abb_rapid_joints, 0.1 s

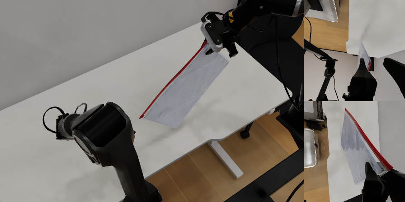R joints 35 77 -69 2 57 -56, 276 -107 390, 35 30 -89, 94 -7 34, 20. L joints 15 98 -44 -51 65 -50, 250 217 230, -1 -74 -67, 98 11 -13, 50. Camera -210 408 1064, 49 -31 -81, -54 -84 0
T_ROB_R: MoveAbsJ [35.4,76.8,-69.4,2.2,57.2,-55.6], vmax, fine, tool0;
T_ROB_R: g_MoveTo 19.6;
T_ROB_L: MoveAbsJ [15.2,97.8,-43.9,-50.9,65.4,-50.4], vmax, fine, tool0;
T_ROB_L: g_MoveTo 49.8;

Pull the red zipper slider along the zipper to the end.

T_ROB_R: MoveAbsJ [35.6,76.8,-69.0,2.3,57.3,-55.5], vmax, fine, tool0;
T_ROB_R: g_MoveTo 0.0;
T_ROB_L: MoveAbsJ [15.8,98.0,-44.2,-50.2,66.8,-50.4], vmax, fine, tool0;
T_ROB_L: g_MoveTo 49.7;
